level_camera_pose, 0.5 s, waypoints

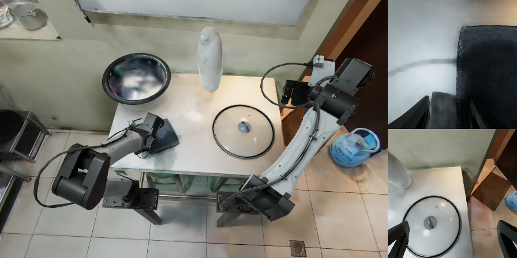R 340 515 428, 10 65 75, 99 0 -13, 98. L -206 851 405, -25 90 37, 88 5 46, 45. Camera 877, 1 87 49, 100 -2 0
R585629357510565575599500487098 L448713351475590537588505546045

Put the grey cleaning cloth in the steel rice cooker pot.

L451715355478588542589501545000
